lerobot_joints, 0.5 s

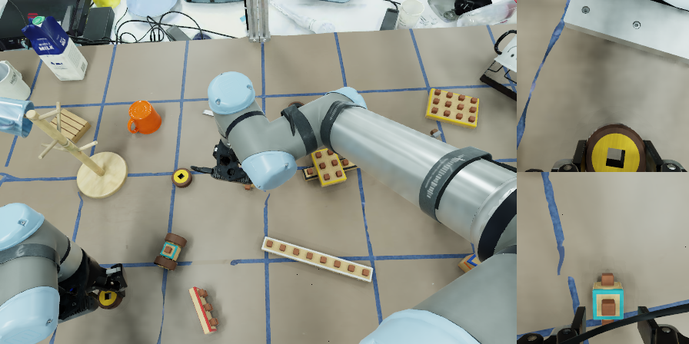R joints 117 -59 92 -124 -91 -142, 521 40 64, 0 0 -100, 20 98 0, 49. L joints -66 -75 -147 -63 92 -174, 240 343 48, -24 -8 -97, -31 95 0, 52. Camera 177 -20 802, 42 4 -91, -2 -100 -5
{"right_j1.pos": 116.9, "right_j2.pos": -59.1, "right_j3.pos": 91.9, "right_j4.pos": -124.1, "right_j5.pos": -90.9, "right_j6.pos": -141.6, "right_grip.pos": 56, "left_j1.pos": -65.7, "left_j2.pos": -74.6, "left_j3.pos": -147.1, "left_j4.pos": -62.6, "left_j5.pos": 91.7, "left_j6.pos": -173.9, "left_grip.pos": 59}

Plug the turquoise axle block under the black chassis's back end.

{"right_j1.pos": 116.8, "right_j2.pos": -58.3, "right_j3.pos": 92.7, "right_j4.pos": -125.7, "right_j5.pos": -91.0, "right_j6.pos": -141.8, "right_grip.pos": 56, "left_j1.pos": -65.7, "left_j2.pos": -74.6, "left_j3.pos": -147.1, "left_j4.pos": -62.6, "left_j5.pos": 91.7, "left_j6.pos": -173.9, "left_grip.pos": 13}
